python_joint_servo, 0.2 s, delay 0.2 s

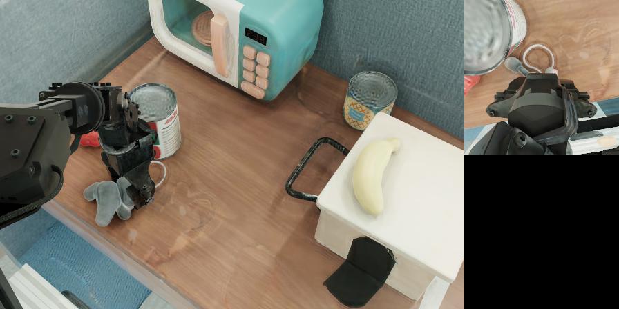R joints 35 9 36 -1 43 46, 216 152 19, 0 0 -100, -21 -98 0, 38. Camera 23 -168 597, 44 36 -82, 63 -77 0
arm.servo_j([0.614, 0.149, 0.626, -0.021, 0.757, 0.802])
arm.gripper.move(0.038)

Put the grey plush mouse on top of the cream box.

arm.servo_j([0.613, 0.041, 0.590, -0.016, 0.904, 0.794])
arm.gripper.move(0.000)
